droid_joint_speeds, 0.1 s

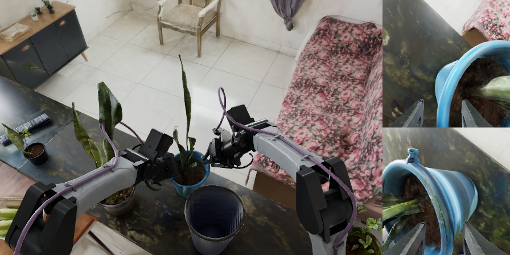R joints 23 121 99 -44 -32 26, 418 -34 131, 11 62 -78, 10 -78 -61, 33. L joints -30 102 72 -28 -4 -43, 391 97 125, 50 -20 -84, 16 -93 32, 35. Camera -111 -2 894, 66 3 -75, 2 -100 -2

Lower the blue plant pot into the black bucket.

[0.00, 0.01, 0.01, 0.00, 0.00, 0.01, 0.62, 0.00, 0.00, 0.01, -0.01, 0.00, 0.00, 0.63]
